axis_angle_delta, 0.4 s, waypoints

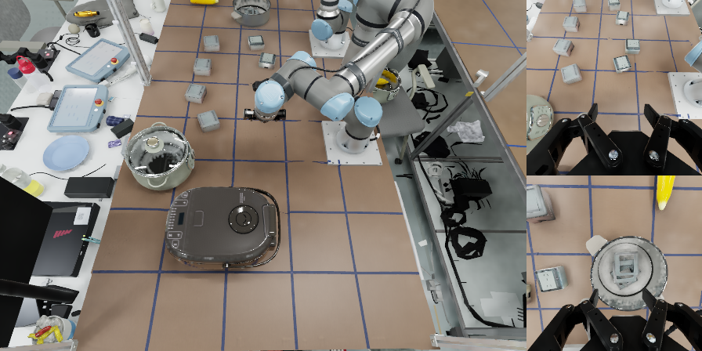R 481 -585 167, 0 -1 -100, 1 -100 1, 87. L 426 452 256, 0 -50 -87, -100 -1 0, 88. Camera 469 1124 1033, -4 -48 -87, -100 0 5

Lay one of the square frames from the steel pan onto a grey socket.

right position: -2.9 -3.7 -2.4; rotation: 0.68 -0.38 -0.62 0.2; gripper: 8.8
left position: 0.0 0.0 0.0
